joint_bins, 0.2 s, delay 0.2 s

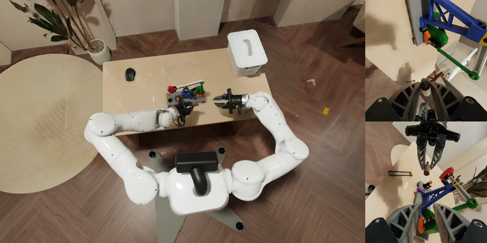R joints -41 -26 28 -81 23 -42 47, 461 -164 205, 21 89 -41, 70 15 70, 26. L joints -16 -50 45 -113 133 -7 -12, 448 -31 194, 51 -68 -53, 75 4 66, 14. Camera -32 48 1280, 33 -1 -94, -5 -100 0

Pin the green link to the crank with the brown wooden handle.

125 125 128 128 128 125 124 85 126 129 130 127 129 129 129 0
